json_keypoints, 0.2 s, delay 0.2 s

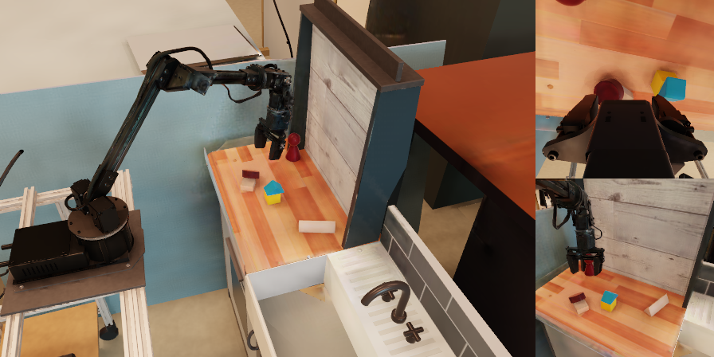R 348 186 87, -21 -16 -96, 28 -95 10, 55. Camera 131 -605 701, 20 73 -65, 96 -26 0
{"arm": {"points": [372.8, 205.6, 203.0, 336.9, 222.4, 83.7, 358.2, 150.4, 90.9]}}

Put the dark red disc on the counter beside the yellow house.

{"arm": {"points": [369.5, 239.6, 182.8, 317.0, 238.0, 68.5, 357.8, 174.4, 75.8]}}
